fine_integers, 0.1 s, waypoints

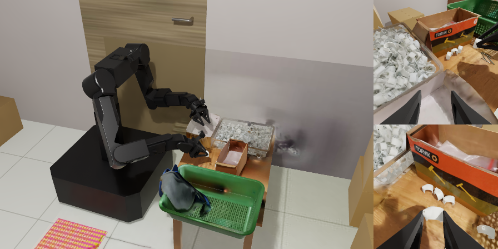R 514 -80 87, 69 44 -57, 53 -85 -1, 27. L 449 131 127, 73 -51 -45, -58 -82 -2, 40. Camera 911 -1466 1249, -28 78 -56, 94 34 0
51358,-8048,8680,-24716,-6971,-12900,2676,44941,13142,12734,23255,-7583,14443,4006

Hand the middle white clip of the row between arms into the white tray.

50020,-6994,9794,-22657,-10315,-11859,2215,46041,8881,12352,21512,-10706,12769,3948
